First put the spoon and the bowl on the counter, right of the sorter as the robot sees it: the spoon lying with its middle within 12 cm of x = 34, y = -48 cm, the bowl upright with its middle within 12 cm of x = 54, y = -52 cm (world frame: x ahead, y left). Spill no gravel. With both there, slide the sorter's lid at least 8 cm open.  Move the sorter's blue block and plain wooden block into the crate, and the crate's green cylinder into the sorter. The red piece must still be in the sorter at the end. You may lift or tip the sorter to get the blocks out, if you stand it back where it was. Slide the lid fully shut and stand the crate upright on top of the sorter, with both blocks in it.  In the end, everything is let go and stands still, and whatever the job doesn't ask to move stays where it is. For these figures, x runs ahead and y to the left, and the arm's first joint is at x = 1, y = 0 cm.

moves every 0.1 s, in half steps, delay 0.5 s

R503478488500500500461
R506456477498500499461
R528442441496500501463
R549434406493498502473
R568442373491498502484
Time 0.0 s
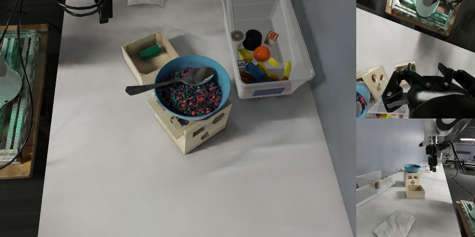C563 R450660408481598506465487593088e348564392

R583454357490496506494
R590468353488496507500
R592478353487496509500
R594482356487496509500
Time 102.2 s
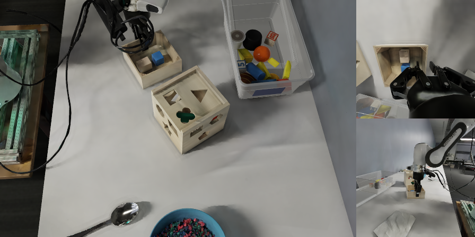C563 R473703417499600500450499587040e381567399

R501500498500500500461
R501500498500500500464
R501500498500500500474
R501500498500500500484
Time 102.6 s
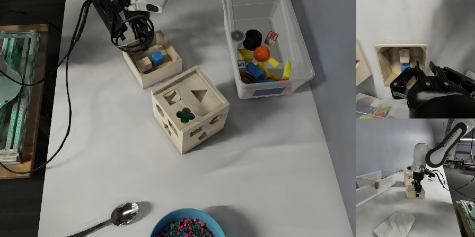C563 R473703417500600500450500587040e381567399

R501500498500500500494
R501500498500500500495
hold
hold
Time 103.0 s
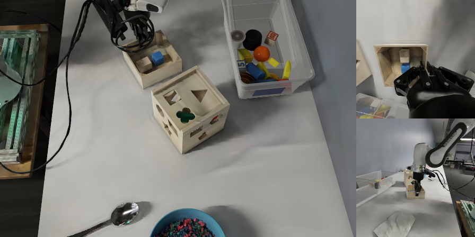C563 R473703417500600500450500587011e381567399

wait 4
R496466499
R490434497
R493388494
R494346490
R504318478500502500496
R510306465
R522318444502506501496
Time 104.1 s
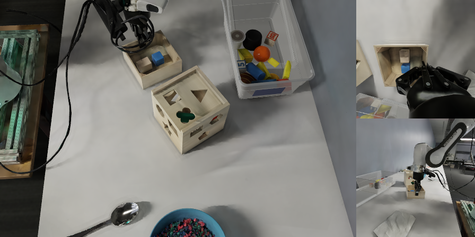C563 R473703416500600500450500587005e380566398

R532334428501506502496
R551366406501506504496
R565392391501506504496
R578424382501506504496
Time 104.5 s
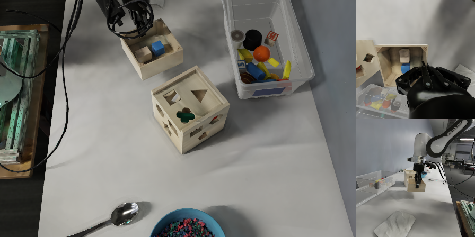C563 R475686415500600499451501587005e371564396

R585450378502506507496
R590472384502504507496
R593484389502504509496
R589496404502504507496
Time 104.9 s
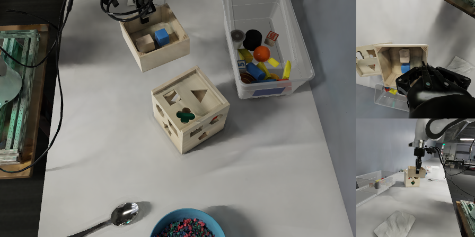C563 R480663403502600499457502590005e364563394

R585504416504504507496
R567520444507500506496
R552532469509498507496
R533538493509496505496
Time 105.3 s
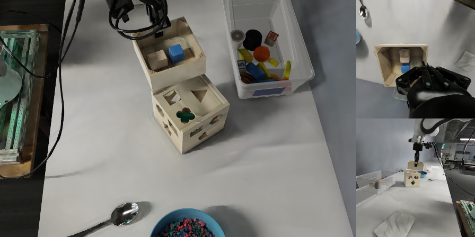C563 R491656383503600499463502593005e371564392

R522538510508494502496
R514536516508494500496
R509534519507494498496
R505522520507494498496
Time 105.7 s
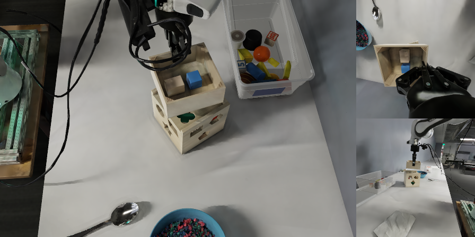C563 R501658368501600497468504595005e383567391

R502510521509494498496
R504500522509494498496
R504496522509494496496
R504496522509494496496
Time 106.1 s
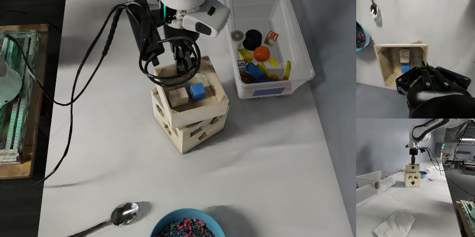C563 R503666366498600497468503595005e389570391

R504496522509494496496
R503496518507494498496
R501496511
R500496508
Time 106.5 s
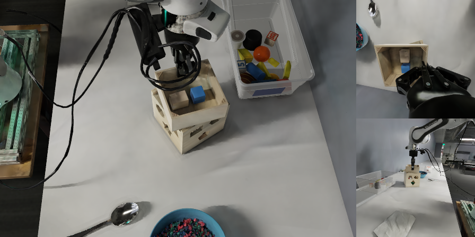C563 R503668366498600496468503595005e390570391

R498496506
R497496503
R498496501
R498496499
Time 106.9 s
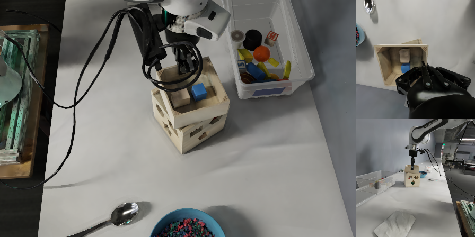C563 R504668367499600500466500594005e390570391

R496496499
R497498497
R496498499
hold
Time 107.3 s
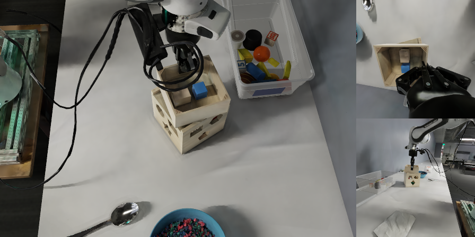C563 R504668368500600501465499594005e390570391

hold
hold
hold
hold
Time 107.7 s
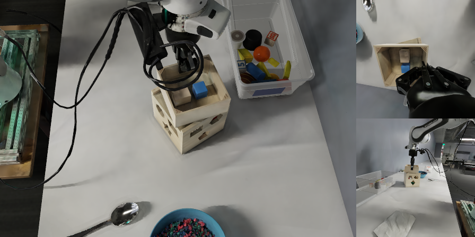C563 R504668368500600500465499594005e390570391

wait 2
R501500498498500499526
R501500498498500499526
R501500498498500499524
R501502498498500501514
R499506498
R499506498
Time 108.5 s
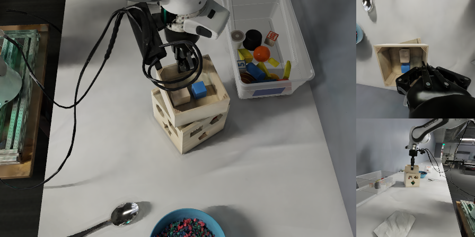C563 R503668368500600501465499594006e390570391

R499506498
R501504496
hold
hold
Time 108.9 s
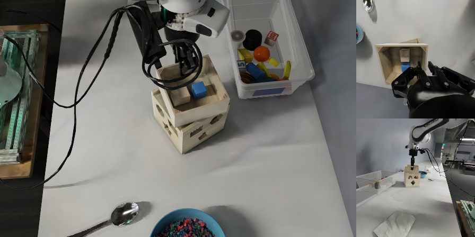C563 R504667368500600501465499594031e389570391

hold
hold
R498472501
R491444502
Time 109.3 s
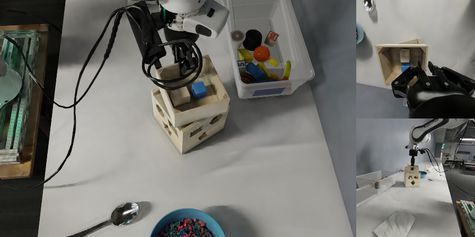C563 R503667368500600500465500594031e389570391

R491408502
R491380504
R499380504
R506392502
R506430502
R506464502
